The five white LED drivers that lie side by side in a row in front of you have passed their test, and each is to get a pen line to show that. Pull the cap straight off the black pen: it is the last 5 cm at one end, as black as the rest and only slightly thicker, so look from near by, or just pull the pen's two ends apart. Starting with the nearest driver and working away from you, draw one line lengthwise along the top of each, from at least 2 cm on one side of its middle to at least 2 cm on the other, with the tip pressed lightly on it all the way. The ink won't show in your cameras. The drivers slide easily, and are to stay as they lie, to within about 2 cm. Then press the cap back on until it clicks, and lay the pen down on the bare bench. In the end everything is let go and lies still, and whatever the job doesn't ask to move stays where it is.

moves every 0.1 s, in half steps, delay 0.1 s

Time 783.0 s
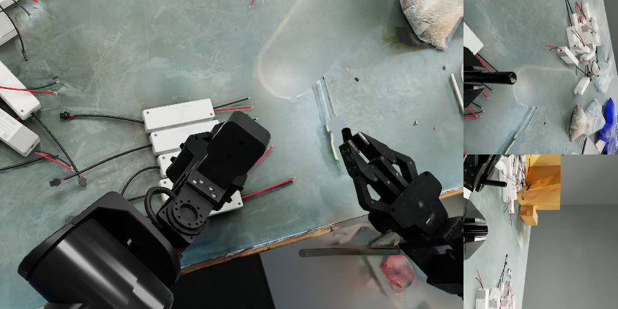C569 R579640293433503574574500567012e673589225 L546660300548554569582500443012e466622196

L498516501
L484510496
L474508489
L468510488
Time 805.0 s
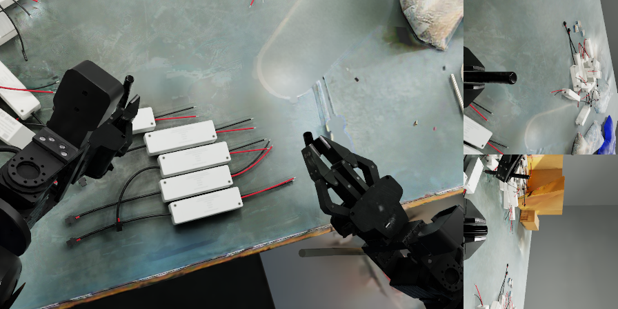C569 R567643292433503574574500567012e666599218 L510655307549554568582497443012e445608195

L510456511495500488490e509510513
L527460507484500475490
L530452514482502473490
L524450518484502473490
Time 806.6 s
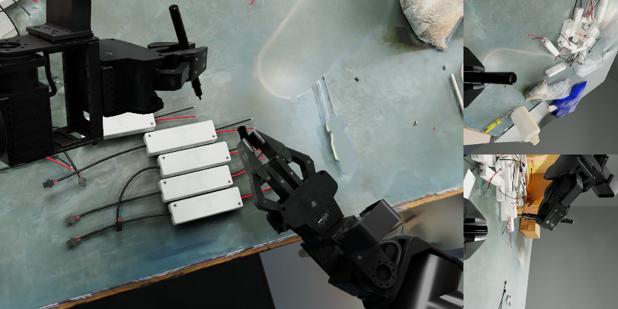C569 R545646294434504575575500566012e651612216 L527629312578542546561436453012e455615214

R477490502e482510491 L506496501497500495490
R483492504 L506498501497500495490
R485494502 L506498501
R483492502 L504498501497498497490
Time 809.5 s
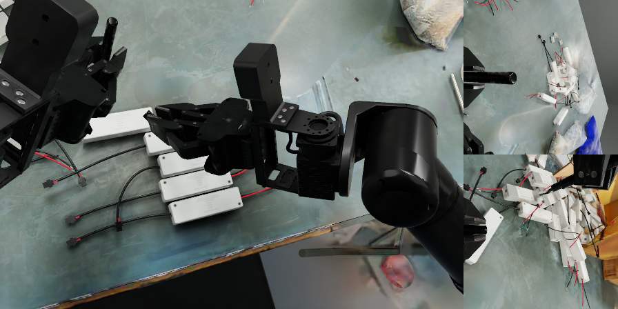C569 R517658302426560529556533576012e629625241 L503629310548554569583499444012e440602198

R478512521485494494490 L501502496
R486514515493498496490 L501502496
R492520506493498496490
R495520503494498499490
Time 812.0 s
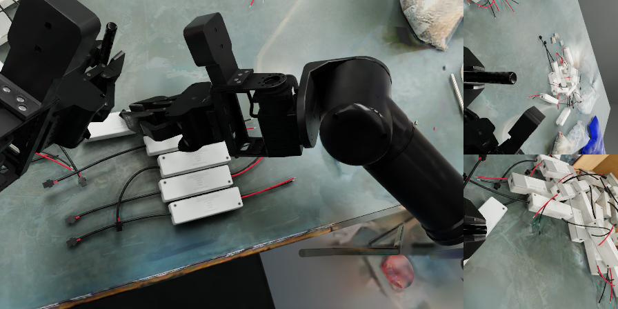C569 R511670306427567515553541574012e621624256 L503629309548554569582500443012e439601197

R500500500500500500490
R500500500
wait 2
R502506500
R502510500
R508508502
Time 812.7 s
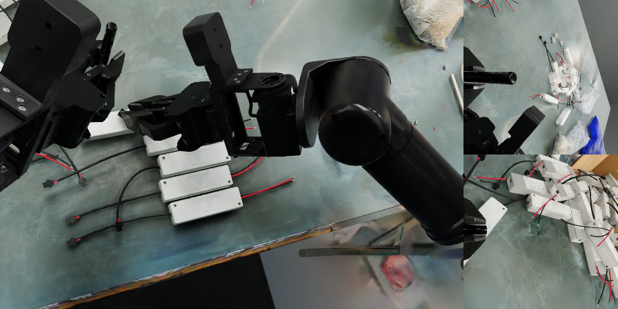C569 R511670306427567515553542574012e621624256 L503629309548554569582500443012e439601197

R516508502
R530508505
R541508508
R549508510
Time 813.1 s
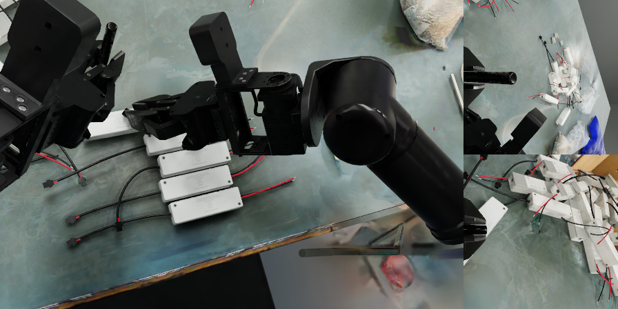C569 R513670306427566514552542574012e623623256 L503629309548554569582500443012e439601197

R553508511
R555508512
R557508512
R555508512
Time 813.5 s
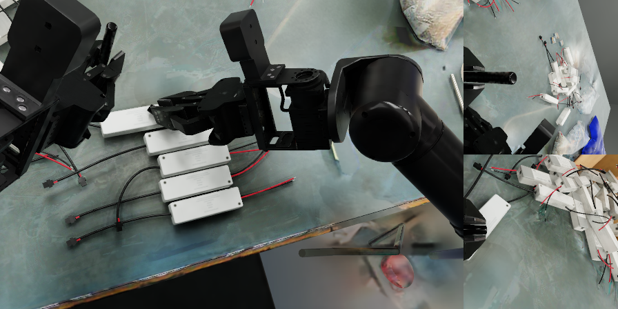C569 R522670308427566514552542574012e630621255 L503629309548554569582500443012e439601197

R549508510
R533508506
R528508505
R528508505
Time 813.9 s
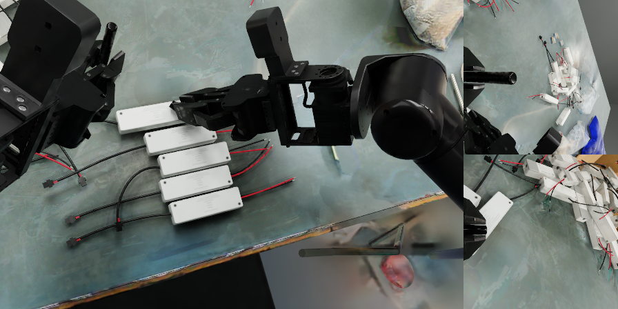C569 R529670310427566515553542574012e636619255 L503629309548554569582500443012e439601197

R524508504
R514490501
R504468499
R501472502
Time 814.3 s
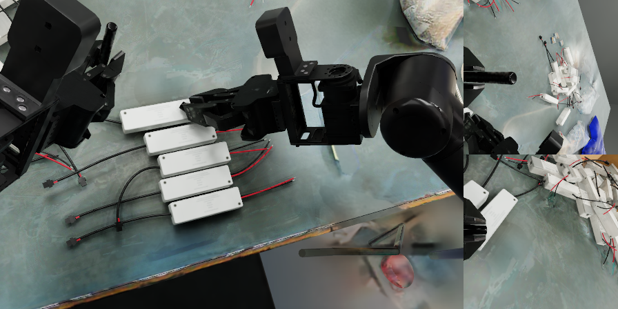C569 R532669310428568514553542574012e638618255 L503629309548554569582500443012e439601197

R503490505
R503498503
R503498503
hold
hold
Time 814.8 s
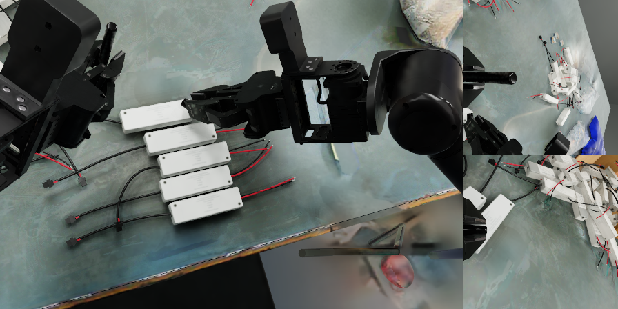C569 R532667311427567514553542574012e638618255 L503629309548554569582500443012e439601197

hold
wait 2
R494502500
R488502499
R486502497
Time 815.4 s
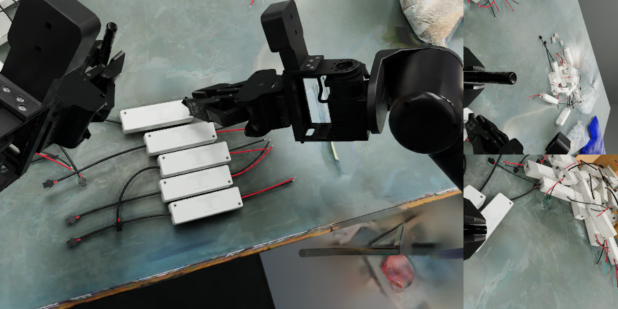C569 R532667311428567515553541574012e638618255 L503629309548554569582500443012e439601197

R486504497
R486504499
R486504497
R486504497
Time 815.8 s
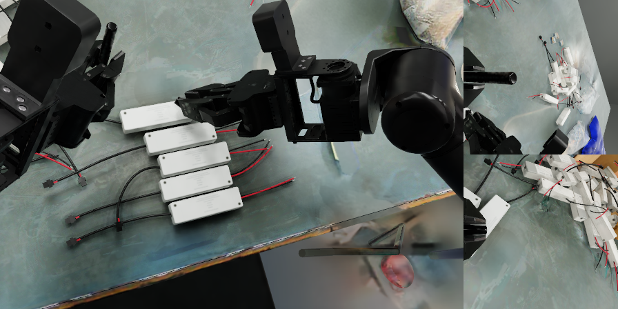C569 R530667311428567515553541574012e636619256 L503629309548554569582500443012e439601197

R484504496
R486504497
R486504497
R484504498
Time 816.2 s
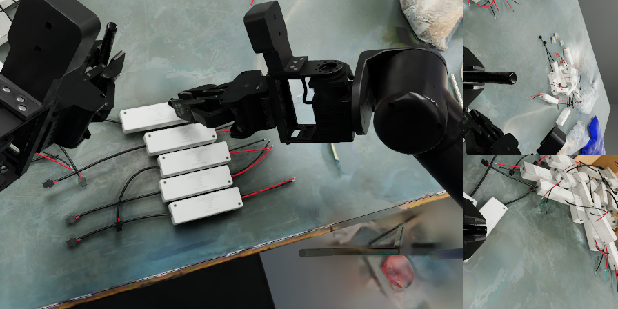C569 R528668310428567515553541574012e634620256 L503629309548554569582500443012e439601197

R486502499
R486506497
R486508497
R488508497
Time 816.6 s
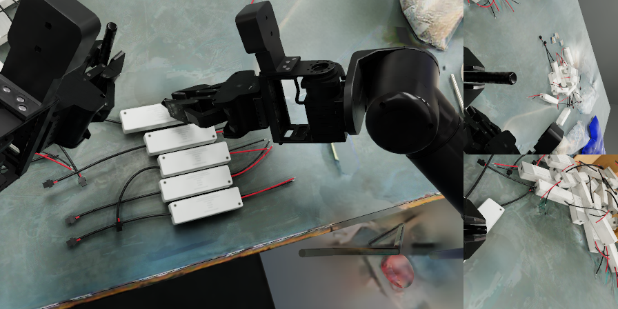C569 R525668310428567515553541574012e632620256 L503629309548554569582500443012e439601197

R494508500
R496510499
R497508497
R497508497
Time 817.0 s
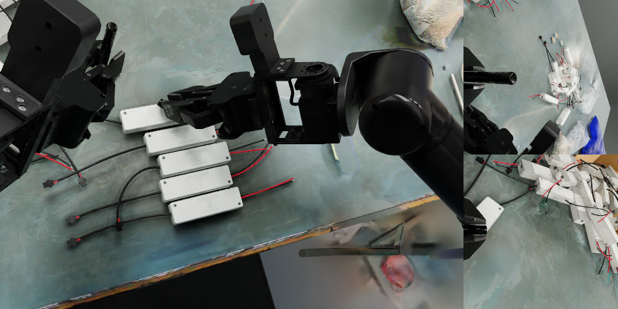C569 R524670310428568515554541574012e631621256 L503629309548554569582500443012e439601197

R497508497
R499510496
R499512496
R500500500
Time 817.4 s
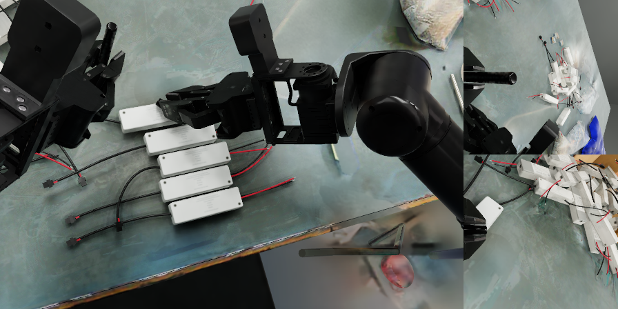C569 R524670311427567515553541574012e631621256 L503629309548554569582500443012e439601197

R500500500500500500490
hold
hold
R499508496
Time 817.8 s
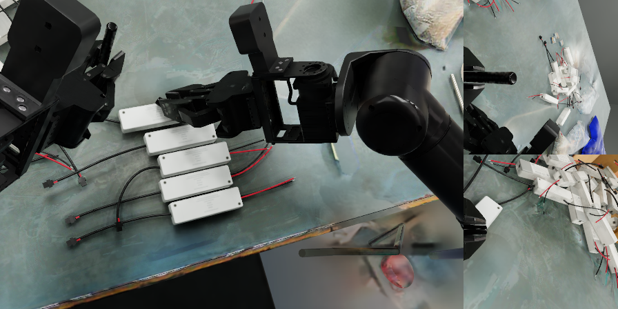C569 R524670311427567515553541574012e631621256 L503629309548554569582500443012e439601197

R499514498
R503512497
R509512498
R517510498
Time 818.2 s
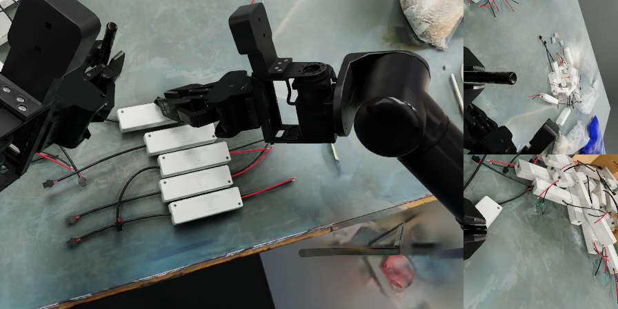C569 R523670311426566516553542574012e631621256 L503629309548554569582500443012e439601197

R525510500
R531510502
R531510502
R531510502
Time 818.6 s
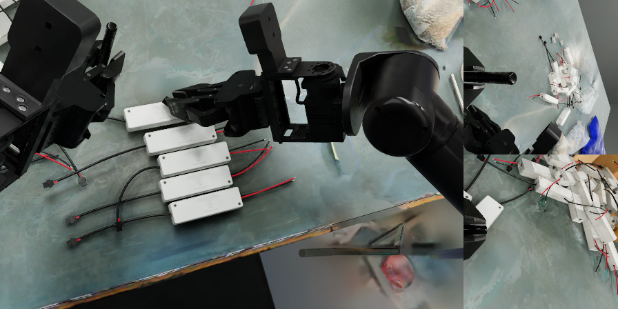C569 R527670312426566515552542574012e634620256 L503629309548554569582500443012e439601197

R531510502
R525510500
R519510499
R513490497
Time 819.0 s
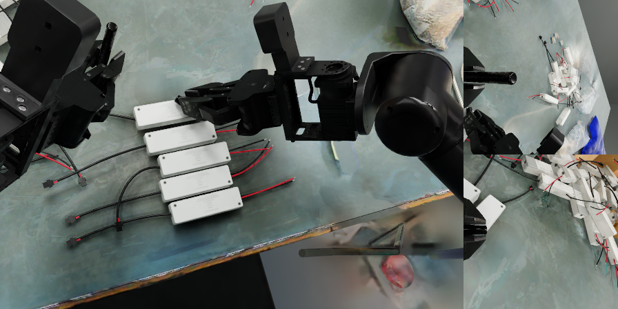C569 R531670313426566515552542574012e637618256 L503629309548554569582500443012e439601197

R509468496
R502472500
R499486504
R500500500
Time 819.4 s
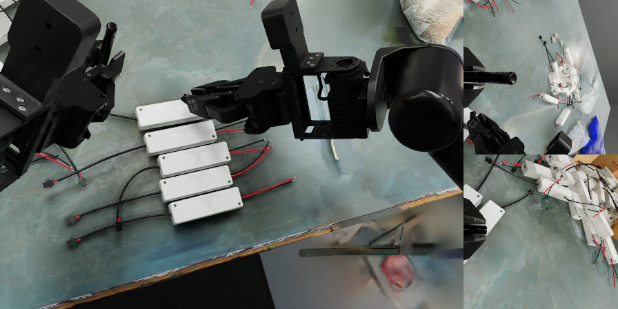C569 R532666312427567515553541574012e638618256 L503629309548554569582500443012e439601197

hold
R508502502508488494490
R514504501516476487490
R517502504520470485490
R516500502520470485490
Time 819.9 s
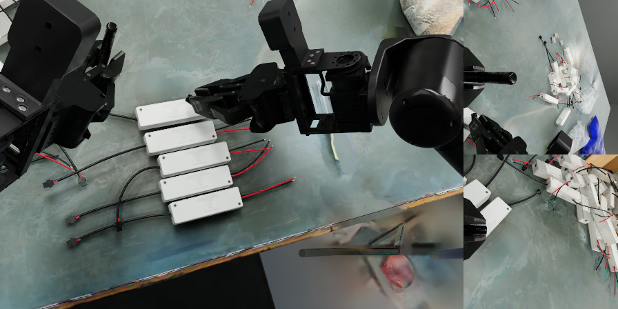C569 R534667312429570512547533582012e640615260 L503629309548554569582500443012e439601197

R516502502522470485490
R514502501520470486490
R515502500518472486490
R514500503518474486490
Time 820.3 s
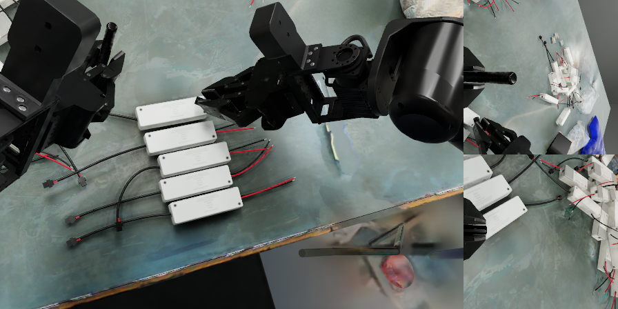C569 R538668313435576508531517594012e643609267 L503629309548554569582500443012e439601197

R510500501513480491490
R510502501513480491490
R512504501515478489490
R508500500513482491490
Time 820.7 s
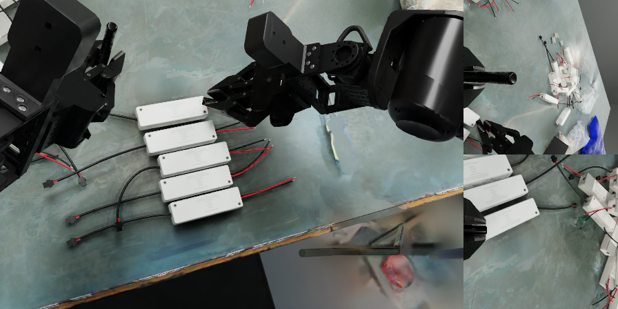C569 R540668313440580506517505598012e645605272 L503629309548554569582500443012e439601197

R504500499507492496490
hold
hold
hold
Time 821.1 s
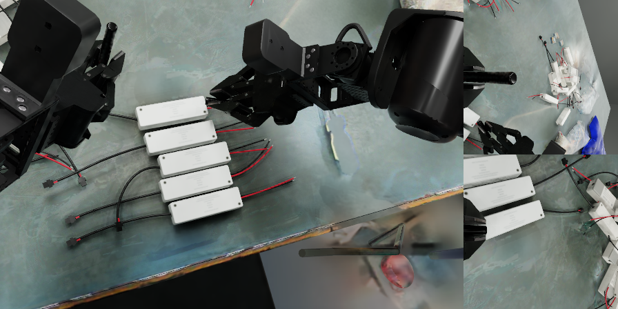C569 R541668313442581507511500599012e645603274 L503629309548554569582500443012e439601197

hold
R499504498
R499512498
R497518497
R497520497
R497514497
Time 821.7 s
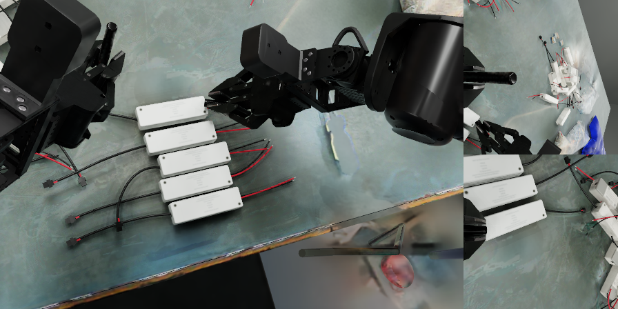C569 R541670313442581507511499599012e645603274 L503629309548554569582500443012e439601197

R499512498
R500510498
R503508497
R503506497
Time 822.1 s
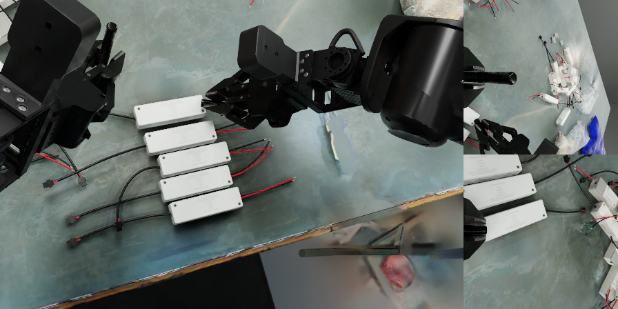C569 R540671313441581507511499599012e645604274 L503629309548554569582500443012e439601197

R503506497
R503506497
R503504497
R503504497
R503504497
R503502497
R503502497
hold
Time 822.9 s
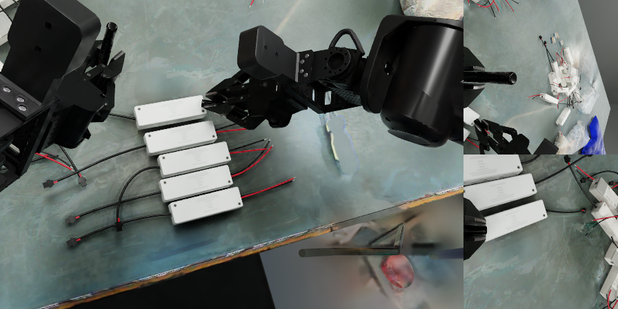C569 R540671313442581507511499599012e645604274 L503629309548554569582500443012e439601197

hold
hold
R500500498
R500498498
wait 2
R500498500
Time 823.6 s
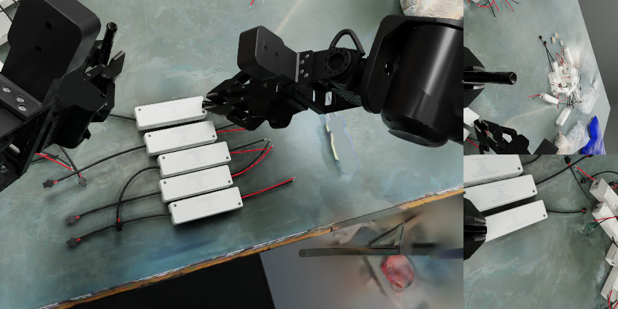C569 R541671313442581507511499599012e645604274 L503629309548554569582500443012e440602197

hold
L523518506
L547536510
L562542509
L560542509
L559542511
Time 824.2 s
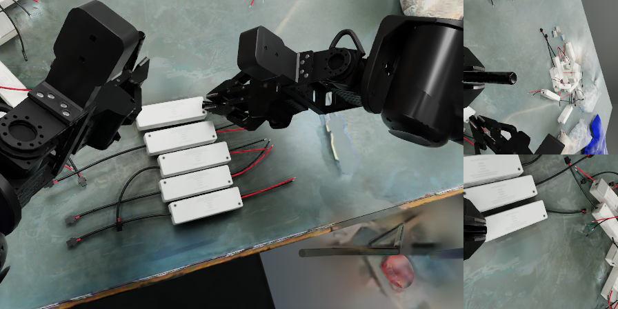C569 R541671313442581507511500599012e645604274 L511636311547554569582501443012e444607200

L559542511
L559542511
L559544511
R500500502 L553540509
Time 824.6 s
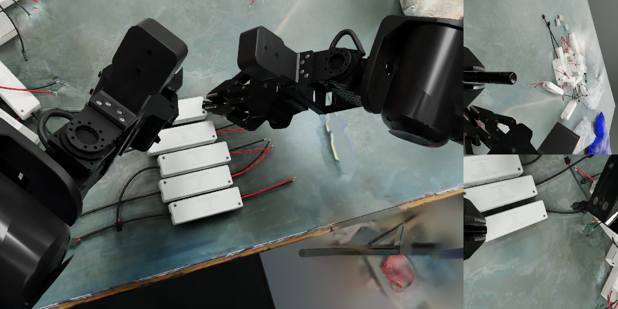C569 R541671313442581507511500599012e645604274 L522644313547554569582501443012e451613204

L545538509
R500502502 L537536509
L531532508
L521522505
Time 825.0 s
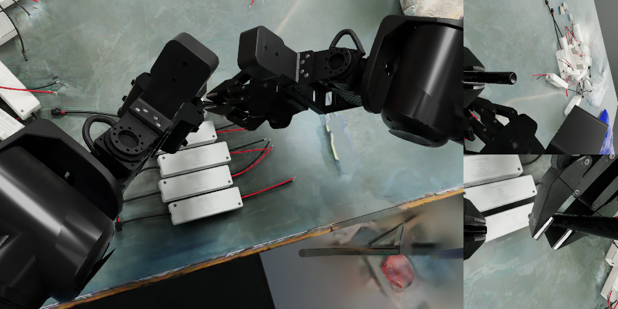C569 R541671313442581507511500599012e645604274 L531652314548554569582500443012e457617207

L515518506
L513518505
L512516503
L512512503
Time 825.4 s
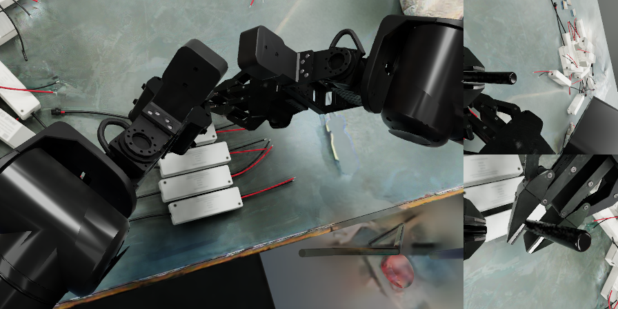C569 R541671313442581507511500599012e645604274 L533656315548554569582500443012e460619208

R500500500 L509510504
L509512504
L509512504e515508498
L508508502
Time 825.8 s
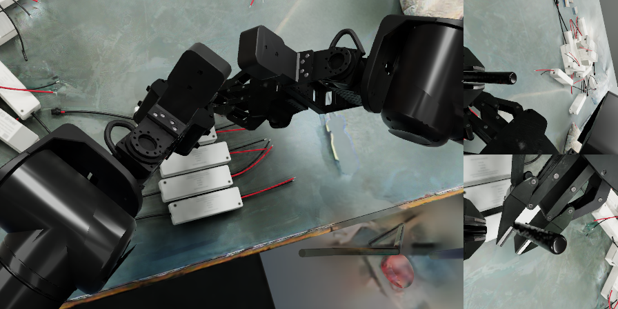C569 R541671313442581507511500599012e645604274 L535658316548554569582500443012e461620208

L506502501
R500498498 L500500502
hold
hold
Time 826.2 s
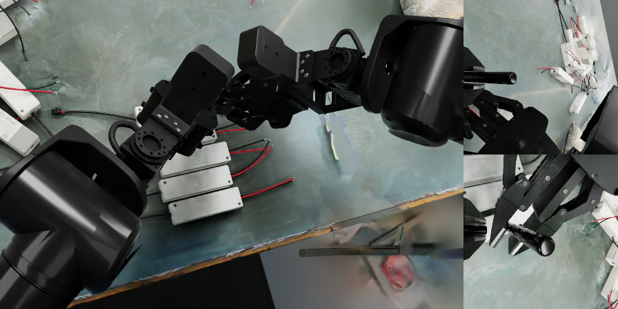C569 R541671313442581507511500599012e645604274 L536659316548554569582500443012e463620208

L501504502
L503510503
R500500500 L504510501
L504510499
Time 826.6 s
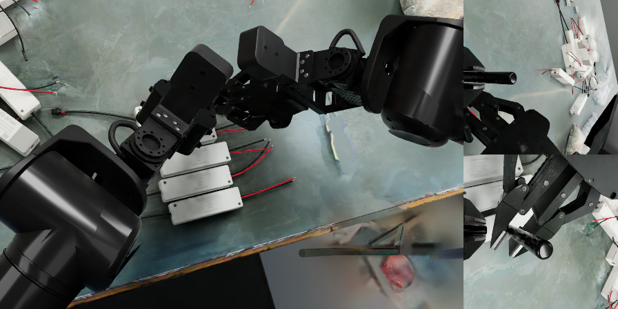C569 R541671313442581507511500599012e645604274 L536660316547554569582500443012e463621208

L504508499
L502508499
L502506499
L502506499
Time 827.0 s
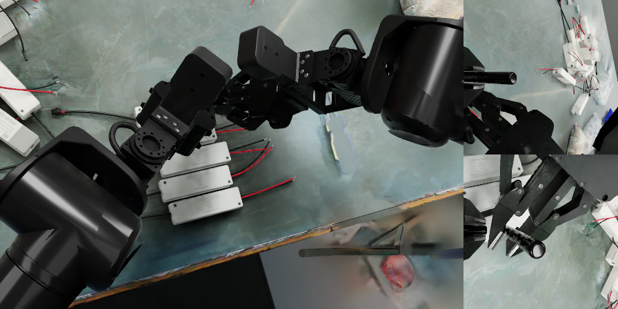C569 R541671313442581507511500599012e645604274 L536661316547554569582500443012e463621208

L502506499
R500502500 L503508497
L500500500
hold
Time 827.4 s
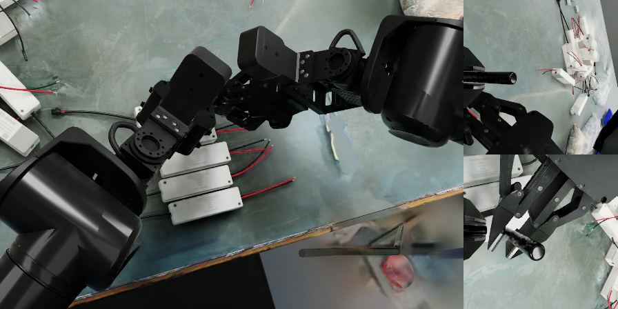C569 R541671313442581507511500599012e645604274 L536661317548554570582500443012e463621208

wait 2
R500502500
hold
L500502500
L498502500
L496502499
L492502498
L488502497
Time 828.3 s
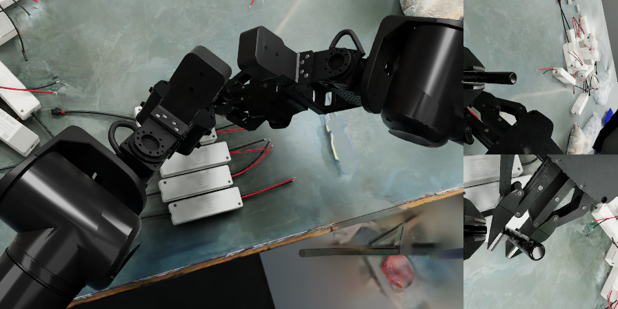C569 R541671313442581507511500599012e645604273 L536661317548554569582500443012e463621208

L483502496
R502500500 L479506493
L479506493
R500498500 L479506493
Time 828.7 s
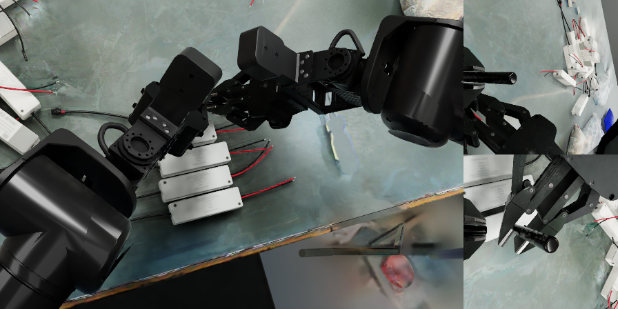C569 R541671313442581507511500599012e645604273 L533661316548554569582500443012e461620207

L477504492
L475504492
R500496500 L477504492
L479504493
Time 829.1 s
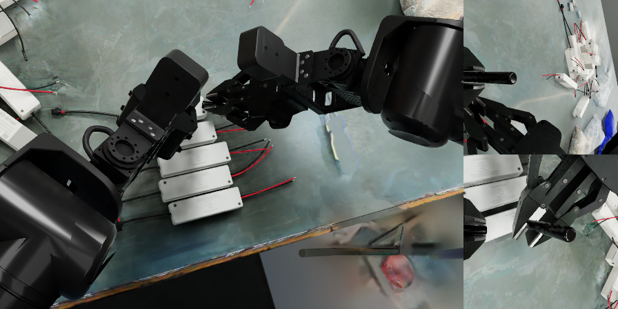C569 R541671313442581507511500599012e645604273 L530661315548554569582500443012e459619205

L479504493
L477504492
L477504492
L477502492
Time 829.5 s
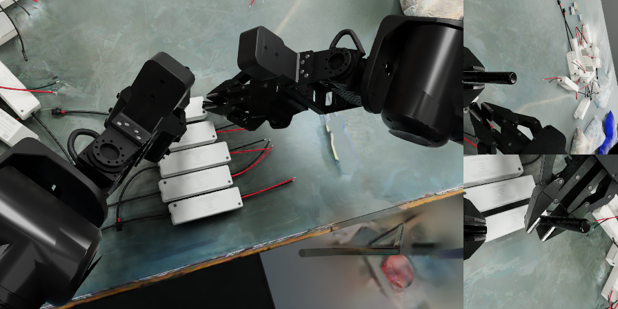C569 R541671313442581507511500599012e645604274 L526661314548554569582500443012e457617203

L479502493
R500500500 L481500493
R500502500 L485500494
L487500495
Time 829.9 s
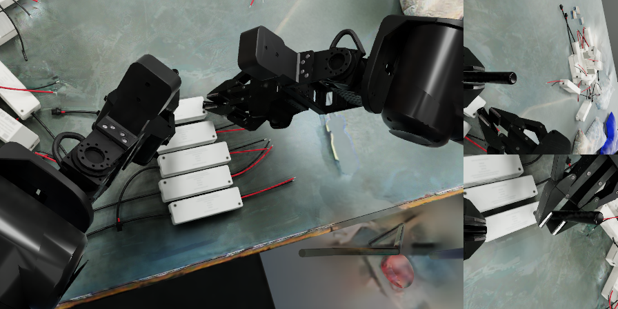C569 R541671313442581507511500599012e645603274 L523661312548554569582500443012e455616201

L484500496
R498504500 L486500497
R500504500 L490500498
R500504500
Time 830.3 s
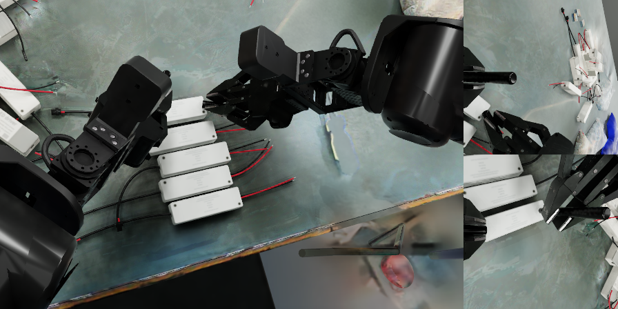C569 R541671313442581507511500599012e645603274 L520661312548554569582500443012e453615200

R500504500
L498502500
L500500500
hold
R500502498
hold
R500500498
hold
R500498498
hold
R500480498 L500484500
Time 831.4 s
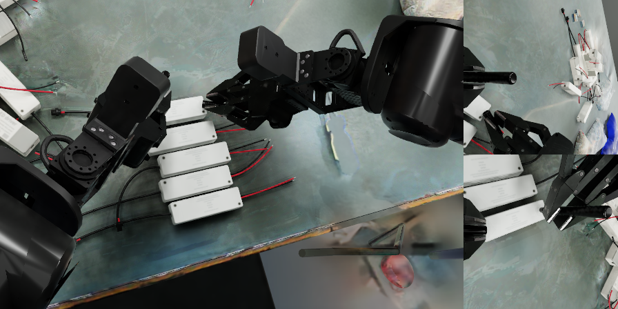C569 R541671313442581507511499599012e645603273 L520661312548554569582500443012e453615200

R499460498500500502490 L500468500
R495448495507508514490 L499446504499500498490
R494446490513518524490 L499434506497500495490
R501464473510520527490 L500434508495500488490
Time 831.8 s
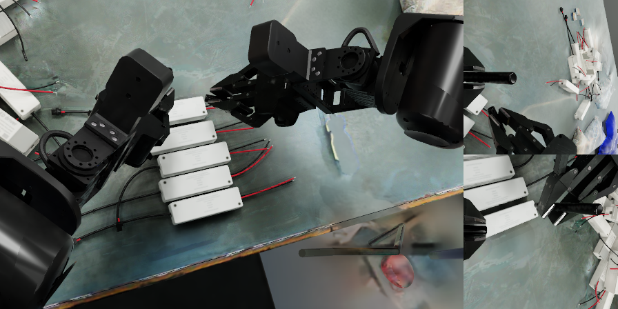C569 R541664312438577512516497599012e648603271 L521655311549556567582497443012e452614201

R499474471512520528490 L502442507490500481490
R501482471512520526490 L500452508489502479490
R500482469510520525490 L502458509489502479490
R501482471510520527490 L500464508486500480490
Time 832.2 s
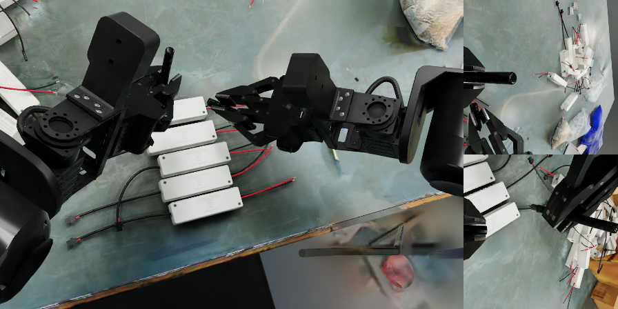C569 R540659308428562529532492595012e656604258 L521645311557554562580482443012e451613203

R501482471512520528490 L500464506485500480490
R503486470512520526490 L500464508487500478490
R502486469510520525490 L499464510487500478490
R501486471510520525490 L500466506487500478490
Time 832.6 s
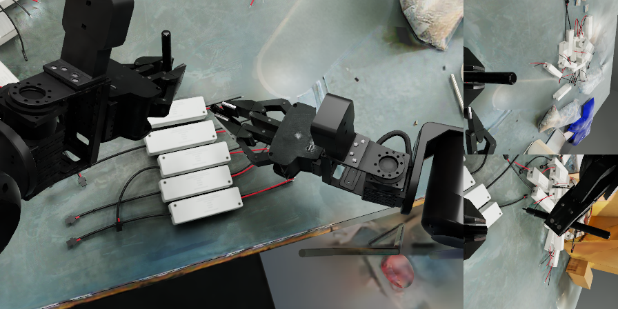C569 R540654304423544546547491588012e660605247 L522639311566551555575463445012e452614207

R499484471510520527490e492520434 L500464508487500478490
R499486471510520527490e486524434 L502466507485502480490e519510523
R501486473510522527490 L502466509486500480490e520510526
R500484475510522525490 L506466510487500478490
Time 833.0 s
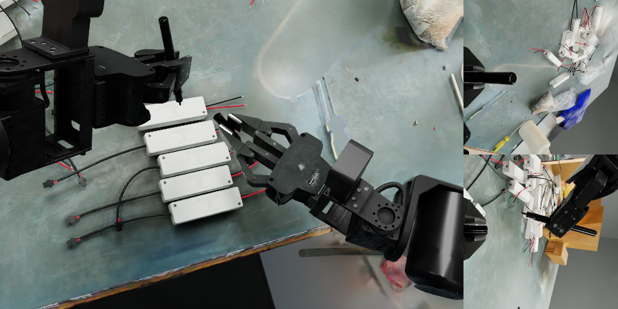C569 R540651299424524560561493579012e658609235 L523633311574547549567446449012e455615211

R500484475510522525490 L511472507487500478490
R496484484507514520490 L515482506491500485490
R493488494503508511490 L516492504496500493490
R495482503504506507490 L516496502497500495490
